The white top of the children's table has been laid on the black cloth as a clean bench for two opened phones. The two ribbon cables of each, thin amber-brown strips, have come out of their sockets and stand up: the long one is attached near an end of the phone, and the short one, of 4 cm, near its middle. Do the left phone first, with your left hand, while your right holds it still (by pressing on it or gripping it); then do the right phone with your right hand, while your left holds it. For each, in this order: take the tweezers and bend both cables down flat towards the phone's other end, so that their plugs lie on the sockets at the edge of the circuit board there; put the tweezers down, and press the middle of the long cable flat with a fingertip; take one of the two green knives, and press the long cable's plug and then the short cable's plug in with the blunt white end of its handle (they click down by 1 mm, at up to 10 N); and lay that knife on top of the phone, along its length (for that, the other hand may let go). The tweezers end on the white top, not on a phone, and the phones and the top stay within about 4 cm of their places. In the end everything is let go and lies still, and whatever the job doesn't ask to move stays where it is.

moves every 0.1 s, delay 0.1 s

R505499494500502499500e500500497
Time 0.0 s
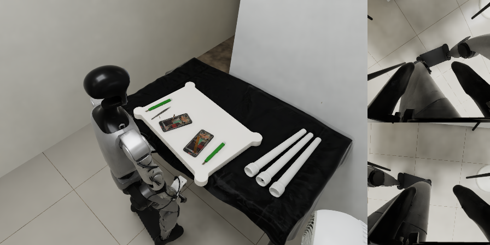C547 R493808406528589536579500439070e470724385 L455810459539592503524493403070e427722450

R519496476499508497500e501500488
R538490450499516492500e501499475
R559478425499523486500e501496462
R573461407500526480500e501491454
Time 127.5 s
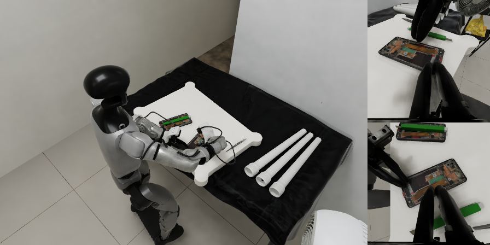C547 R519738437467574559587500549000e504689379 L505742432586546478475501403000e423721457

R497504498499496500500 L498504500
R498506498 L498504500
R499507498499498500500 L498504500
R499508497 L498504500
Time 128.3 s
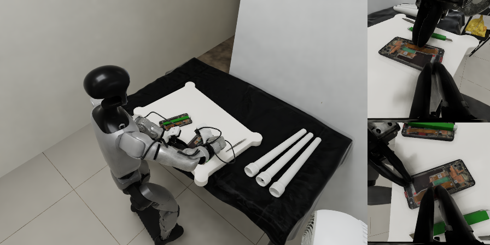C547 R517740437463574556584500555000e504691381 L505742432586546478475501403000e423721457

R501507497 L498504500
R501508496 L498504500
R501508497 L498504500
R501507497 L498504500
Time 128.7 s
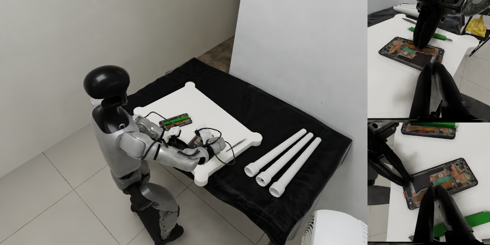C547 R517742437463574556583500555000e504692382 L505742432586546478475501403000e423721457

R501507497 L498504500
R501507497 L498504500
R501508497 L498504500
R501507496 L498504500
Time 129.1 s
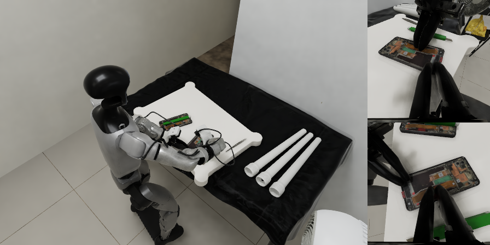C547 R517743437463574556583500555000e504692382 L505742432586546478475501403000e423721457

R500506496 L498504500
R500506496 L498504500
R500506496 L498504500
R501507495 L498504500
R501507495 L498504500
R500506496 L498504500
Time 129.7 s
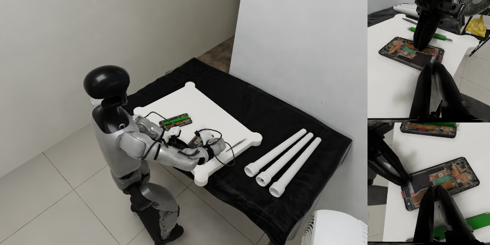C547 R517743437462574556583500556000e504693383 L505742432586546478475501403000e423721457

R500506496 L498504500
R500506496 L498504500
R500506496 L498504500
R500506496 L498504500
R500506496 L498504500
R500506496 L498504500
R500506496 L498504500
R500506496 L498504500
R500506496 L498504500
R500503496 L498504500
R501500496 L498504500
R502495495498500500538 L498504500
R503490495498500500538 L498504500
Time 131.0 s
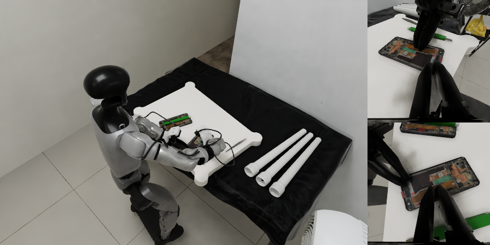C547 R517743437463574556583500555005e504692382 L505742432586546478475501403000e423721457

R503485497499500500528 L498504500
R500482501501499500509 L498504500
R499481502 L498504500
R499480503 L498504500
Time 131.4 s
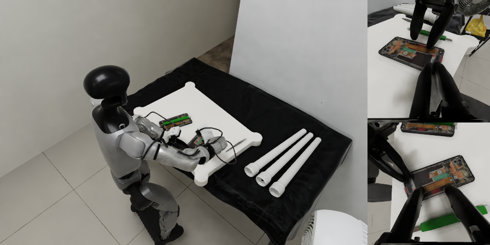C547 R518739435464576554584501555038e504690380 L505742432586546478475501403000e423721457

R499482504 L498504500
R499486503 L498504500
R499490503 L498504500
R500492503 L498504500
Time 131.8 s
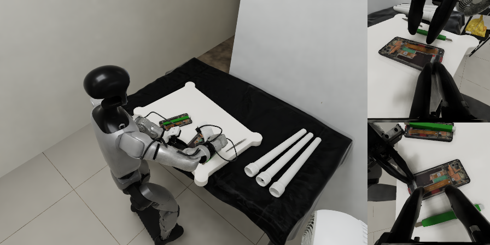C547 R518736435464576554583501555038e505688379 L505742432586546478475501403000e423721457

R501493504 L498504500
R501493503 L498504500
R501493504 L498504500
R500495503 L498504500
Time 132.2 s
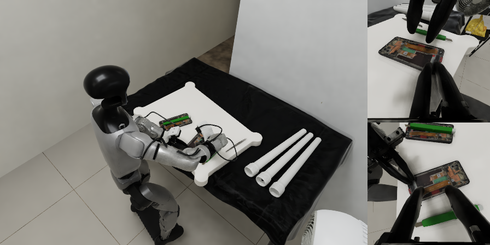C547 R518735435463576554583501555038e505687379 L505742432586546478475501403000e423721457

R501497501 L498504500
L498504500
L498504500
L498504500
L498504500
L498504500
L498504500
R500500503500501500500e500501500 L498504500
R500500510503504500500e499503501 L498504500
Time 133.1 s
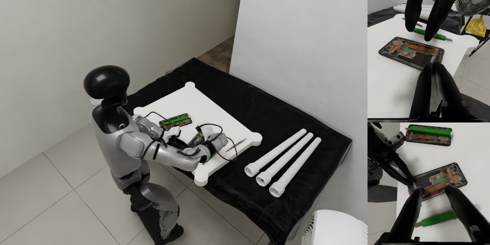C547 R518734436463575555583500555038e505688379 L505742432586546478475501403000e423721457

R500501519505508500500e498508502 L498504500
R499501528508511500500e497513503 L498504500
R500498535511515500500e496517504 L498504500
R506495537513520499500e494520504 L498504500
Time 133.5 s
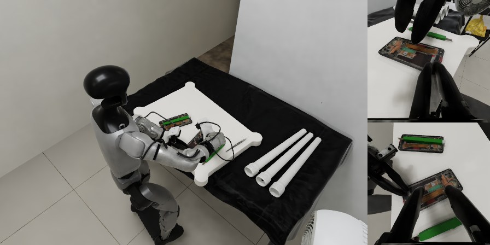C547 R518734443468570564589498546038e504691380 L505742432586546478475501403000e423721457

R511492536513524499500e492522504 L498504500
R518490532513528499500e490524504 L498504500
R525489524512531500500e488525503 L498504500
R531489513511534500500e486525502 L498504500
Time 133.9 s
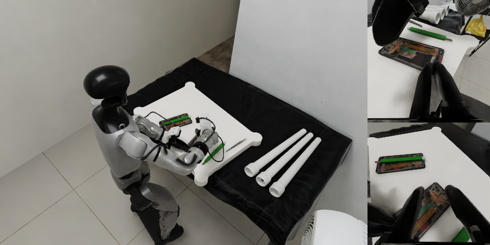C547 R521733454489558581598494517038e501698381 L505742432586546478475501403000e423721457

R537491501509537500500e485525501 L498504500
R540494488506538501500e483523499 L498504500
R539499477503537502500e483521499 L498504500
R537503468500536502500e483519499 L498504500
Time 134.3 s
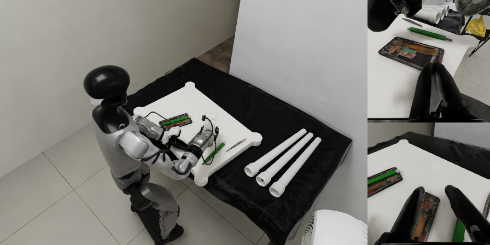C547 R534732453529550582595499467038e495708381 L505742432586546478475501403000e423721457

R531506464498532502500e484517499 L498504500
R525508464497527502500e486514499 L498504500
R518508468496521501500e489510498 L498504500
R510505478496514500500e493506499 L498504500
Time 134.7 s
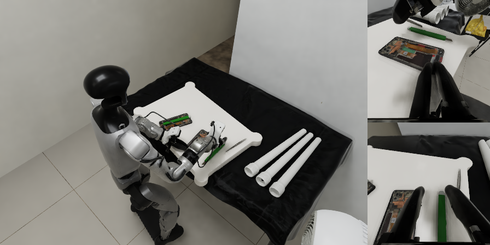C547 R543735443550553568579503439038e490712381 L505742432586546478475501403000e423721457

R504502490497506499500e496503499 L498504500
R499501498 L498504500
R498501500 L498504500
R497501500 L498504500
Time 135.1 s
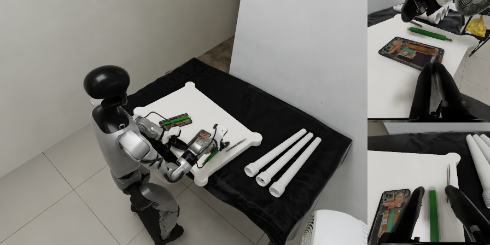C547 R545735439556554562573502432038e489714381 L505742432586546478475501403000e423721457

R497502501 L498504500
R497501501 L498504500
R498501501 L498504500
R498501501 L498504500
R498501501 L498504500
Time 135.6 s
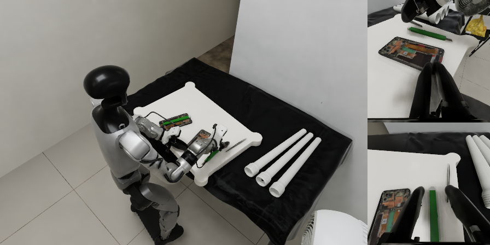C547 R545735439556554562574501432038e489714381 L505742432586546478475501403000e423721457

L498504500
L498504500
L498504500
L498504500
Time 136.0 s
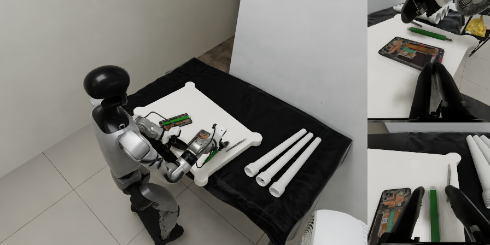C547 R544735439556555562574500433038e489714381 L505742432586546478475501403000e423721457

L498504500
R500502500 L498504500
R500503500 L498504500
R500506500 L498504500
R501509500 L498504500
R501508500 L498504500
R501507500 L498504500
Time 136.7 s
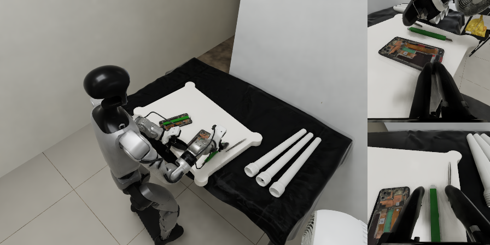C547 R545737439557555561574500432038e488714381 L505742432586546478475501403000e423721457

R500507501 L498504500
R500508501 L498504500
R500508501 L498504500
R500508500 L498504500
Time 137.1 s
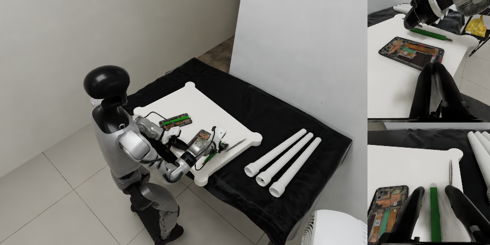C547 R545740439557555561574500432038e488715381 L505742432586546478475501403000e423721457

R500507500 L498504500
R501506500 L498504500
R501505500 L498504500
R500504500 L498504500
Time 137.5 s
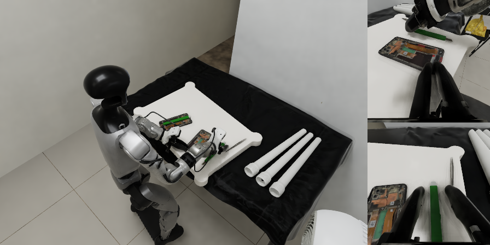C547 R545742439557555561574500432038e487715381 L505742432586546478475501403000e423721457

R500504500 L498504500
R500504500 L498504500
R500505500 L498504500
R500505501 L498504500
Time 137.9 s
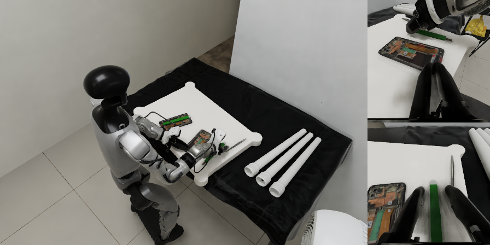C547 R545743439557555561574500432038e487715381 L505742432586546478475501403000e423721457

R500506501 L498504500
R500506500 L498504500
R500504500 L498504500
R499504500 L498504500
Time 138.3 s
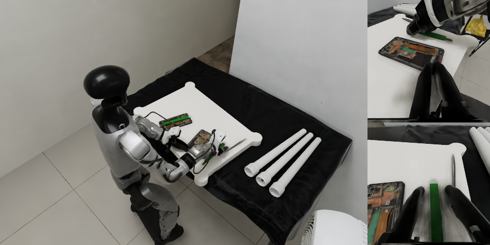C547 R545744439557554562574500432038e487716381 L505742432586546478475501403000e423721457

R499506500 L498504500
R499507500 L498504500
R499506499 L498504500
R498506498 L498504500
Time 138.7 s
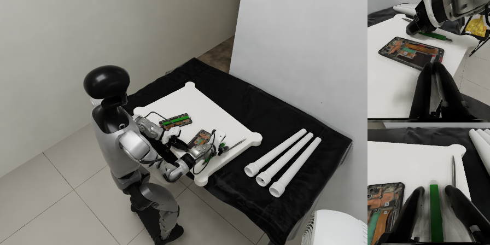C547 R545744440558553562574500432038e487716382 L505742432586546478475501403000e423721457

R498506498 L498504500
R498506498 L498504500
R498506498 L498504500
R498506498 L498504500
R498506498 L498504500
R498505498 L498504500
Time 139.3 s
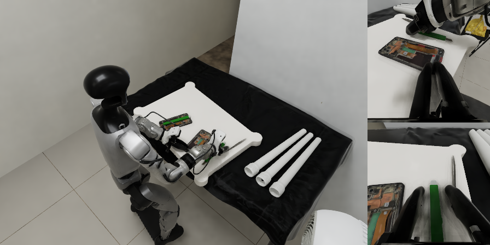C547 R545744440558553563574500432038e487716382 L505742432586546478475501403000e423721457

R498505498 L498504500
R498505498 L498504500
R498505498 L498504500
R498504498 L498504500
R498504498 L498504500
R498504498 L498504500
R498504498 L498504500
R498504498 L498504500
R498504498 L498504500
R498504498 L498504500
R498504498499500501462 L498504500
R498504498499500501462 L498504500
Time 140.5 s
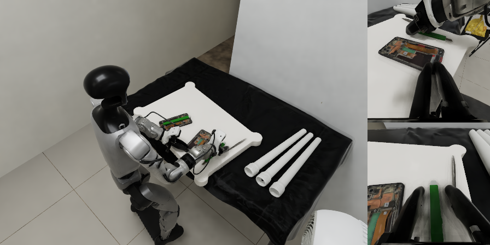C547 R545744440558553563574499432031e487716382 L505742432586546478475501403000e423721457

R498504499499499501476 L498504500
R498504500500499501485 L498504500
R498504499500499501485 L498504500
R498503499500500501485 L498504500
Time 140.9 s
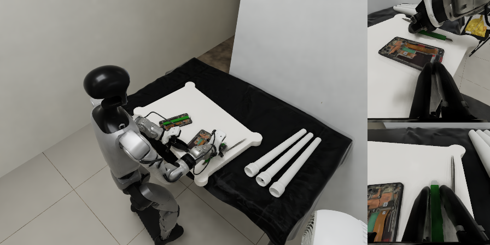C547 R546744439558552563574499433016e487716381 L505742432586546478475501403000e423721457

R498502500 L498504500
R498503499 L498504500
R498503499 L498504500
R498502500 L498504500
R498498500 L498504500
R498493500 L498504500
R499488501 L498504500
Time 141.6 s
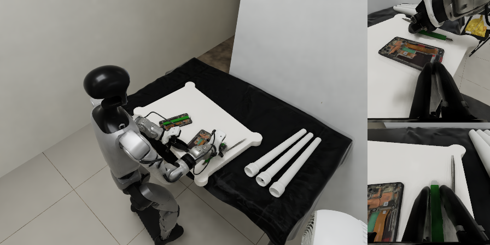C547 R545744439557553562574499433016e487716381 L505742432586546478475501403000e423721457

R501483501 L498504500
R503479502 L498504500
R504474504503500498490 L498504500
R506473505504500497490 L498504500
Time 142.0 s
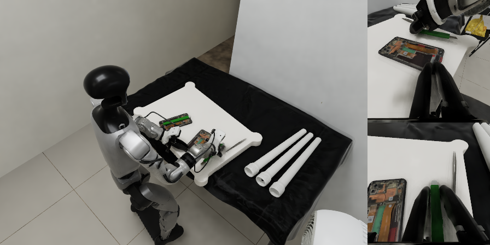C547 R543744438554559560575500433016e487715381 L505742432586546478475501403000e423721457

R508473506505500495490 L498504500
R509476507505501494490 L498504500
R509478507506501494490 L498504500
R509479507506501494490 L498504500
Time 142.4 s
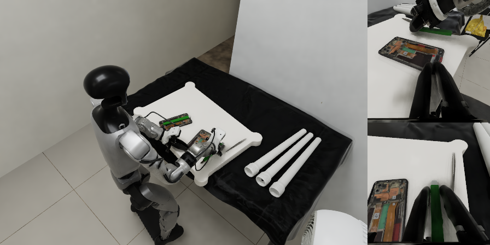C547 R543743438553560560575500433016e488715381 L505742432586546478475501403000e423721457

R508479508506500495490 L498504500
R508479508506500495490 L498504500
R506484506505500496490 L498504500
R504490503503500497490 L498504500
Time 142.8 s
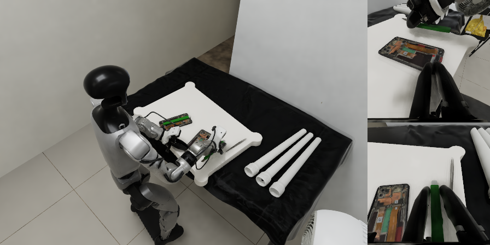C547 R544739439555556562574501433016e488714381 L505742432586546478475501403000e423721457

R502494501 L498504500
R501497500 L498504500
L498504500
L498504500
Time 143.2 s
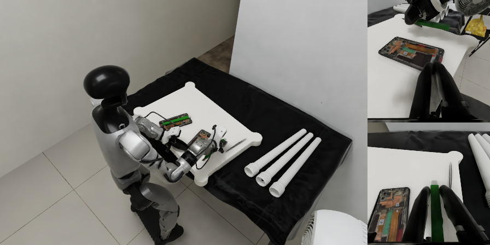C547 R545737440556554563575500433016e489714381 L505742432586546478475501403000e423721457

L498504500
L498504500
R499500503500499500490e501499501 L498504500
R495498511500494499490e503498503 L498504500
R489497522499487499490e507495506 L498504500
R482499532497480498490e510491509 L498504500
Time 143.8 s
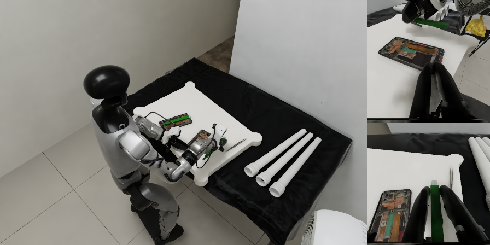C547 R544736442554553565577500436016e490713382 L505742432586546478475501403000e423721457

R476500536495475497490e513488511 L498504500
R470503537493470497490e514485513 L498504500
R466505534490466497490e515483515 L498504500
R465509527486464496490e515480516 L498504500
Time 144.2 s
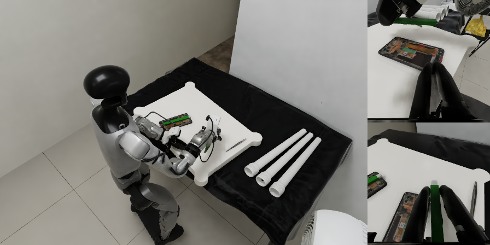C547 R534733457529554579595495469016e495708386 L505742432586546478475501403000e423721457

R466513516483464496490e515478515 L498504500
R470516504479465495490e514476514 L498504500
R476517493476467495490e513475514 L498504500
R484517482474470495490e511474513 L498504500
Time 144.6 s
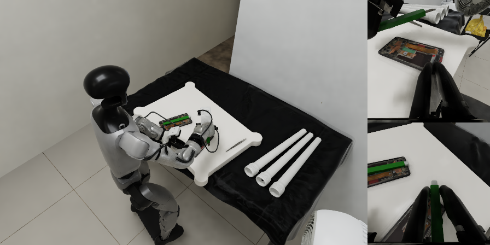C547 R525734462502567574599488509016e500700391 L505742432586546478475501403000e423721457

R493515472473475496490e509474511 L498504500
R502512464472479496490e508475509 L498504500
R507507461473484496490e506477508 L498504500
R511503461475488496490e504480507 L498504500
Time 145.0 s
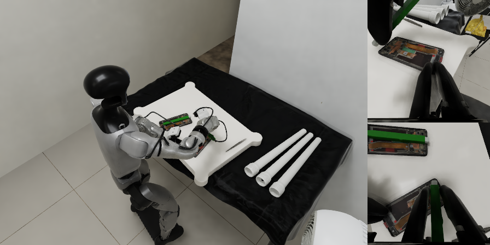C547 R522736454486586550590490543016e503691395 L505742432586546478475501403000e423721457

R513500464478492497490e503484505 L498504500
R512498471483495498490e502487505 L498504500
R511498480488498498490e501492503 L498504500
R507499488494500499490e500496502 L498504500
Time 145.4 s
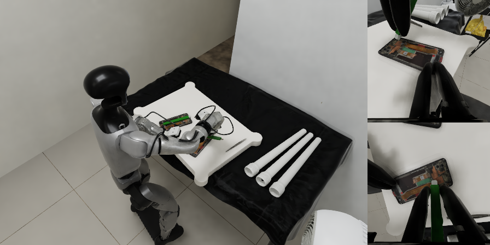C547 R524735444484595527584499554016e504685397 L505742432586546478475501403000e423721457

R506500494497502499490 L498504500
R505500497 L498504500
R504500498 L498504500
R504499499 L498504500
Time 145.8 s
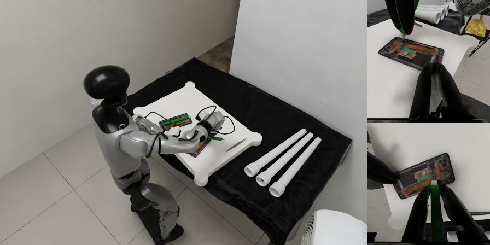C547 R525735442484596524583501555016e505685397 L505742432586546478475501403000e423721457

R504499499 L498504500
R504499499 L498504500
R502500499 L498504500
L498504500
L498504500
